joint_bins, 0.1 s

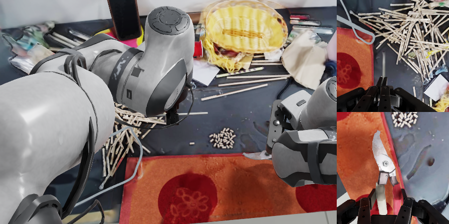R joints 12 -11 -23 -170 -14 157 -70, 311 -306 60, -3 -1 -100, 94 -33 -3, 54. L joints 4 4 -36 -135 2 137 -122, 421 -11 147, -2 -1 -100, 100 -3 -2, 5. Camera 30 29 1027, 41 -3 -91, -8 -100 0

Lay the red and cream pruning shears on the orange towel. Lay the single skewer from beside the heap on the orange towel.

127 128 128 126 125 129 127 42 126 126 126 123 127 132 124 0
